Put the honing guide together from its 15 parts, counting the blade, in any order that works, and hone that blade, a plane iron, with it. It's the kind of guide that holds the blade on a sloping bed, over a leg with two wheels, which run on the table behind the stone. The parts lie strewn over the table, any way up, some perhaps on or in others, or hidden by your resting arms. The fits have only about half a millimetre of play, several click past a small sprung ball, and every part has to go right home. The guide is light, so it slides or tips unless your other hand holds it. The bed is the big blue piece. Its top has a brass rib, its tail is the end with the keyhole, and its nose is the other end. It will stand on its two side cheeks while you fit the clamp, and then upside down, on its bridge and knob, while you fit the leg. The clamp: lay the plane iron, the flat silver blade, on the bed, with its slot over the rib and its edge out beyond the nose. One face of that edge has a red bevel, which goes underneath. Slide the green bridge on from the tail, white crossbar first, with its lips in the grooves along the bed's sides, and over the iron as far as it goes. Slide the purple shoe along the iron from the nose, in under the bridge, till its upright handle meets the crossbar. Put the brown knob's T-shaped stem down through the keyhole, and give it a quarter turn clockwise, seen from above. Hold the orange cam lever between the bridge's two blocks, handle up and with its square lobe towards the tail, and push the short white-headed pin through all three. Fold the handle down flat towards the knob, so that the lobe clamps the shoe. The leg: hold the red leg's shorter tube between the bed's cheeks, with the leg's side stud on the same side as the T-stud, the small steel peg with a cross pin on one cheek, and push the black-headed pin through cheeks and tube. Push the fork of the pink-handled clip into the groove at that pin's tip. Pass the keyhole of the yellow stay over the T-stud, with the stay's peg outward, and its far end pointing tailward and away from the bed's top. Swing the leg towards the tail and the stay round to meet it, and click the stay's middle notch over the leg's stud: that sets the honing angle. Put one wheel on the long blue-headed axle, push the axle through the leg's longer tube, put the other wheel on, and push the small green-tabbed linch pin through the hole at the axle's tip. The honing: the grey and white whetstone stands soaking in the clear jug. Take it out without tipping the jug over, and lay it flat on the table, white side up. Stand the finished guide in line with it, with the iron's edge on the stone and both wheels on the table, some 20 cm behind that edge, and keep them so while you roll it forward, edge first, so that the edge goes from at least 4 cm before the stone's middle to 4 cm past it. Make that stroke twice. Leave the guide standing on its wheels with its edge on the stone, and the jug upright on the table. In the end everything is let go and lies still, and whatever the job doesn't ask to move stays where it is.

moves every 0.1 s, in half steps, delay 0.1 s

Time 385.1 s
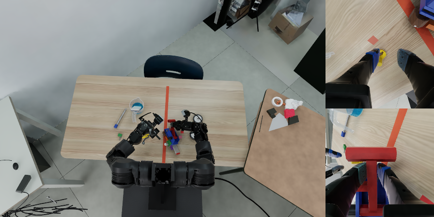C570 R511816340421555527561575525014e551763278 L483814330513597520575503433026e441761279

L491510472499430490500e534528432
L480512467498430492500e534522432
L471514462496436495500e532516436
L467514460495442497500e528512443
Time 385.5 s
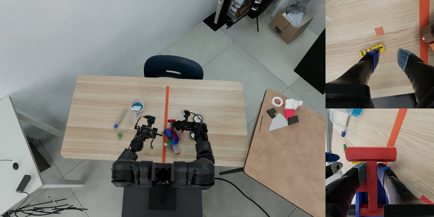C570 R511816340421555527561575525014e551763278 L478814328505596528598501479026e447766267

L469514461495450497500e523506451
L478512466496464500500e519504463
L489510475496478500500e513502477
L502506485497492498500e507500488
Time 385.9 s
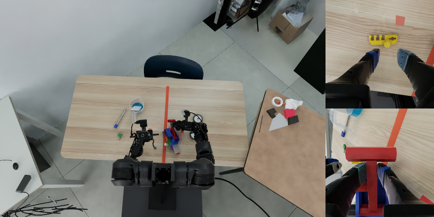C570 R511816340421555527561575525014e551763278 L471816323496596527599501511026e451767259

L504502493
L504500498
L504500498
L504500498
L504500498
L504502498
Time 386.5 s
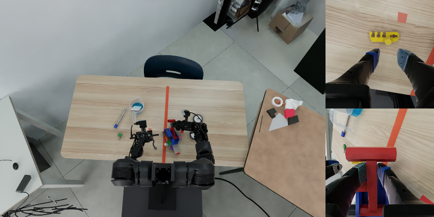C570 R511816340421555527561575525014e551763278 L471816322496596526599501513026e451767258

hold
hold
L501500498501498498508
L501500498501498498508
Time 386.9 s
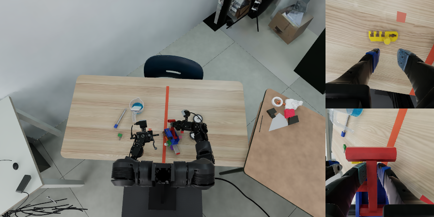C570 R511816340421555527561575525014e551763278 L472816321496596526599500513028e452767258

L501500498500500500505
hold
hold
hold
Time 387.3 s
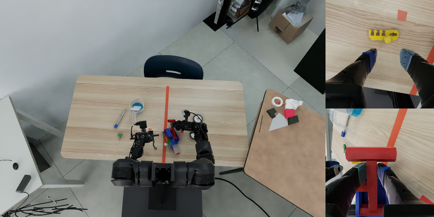C570 R511816340421555527561575525014e551763278 L471817321496597526599500513034e452767258

L501504503
L501510505
L501514505
L501516505
L501516505
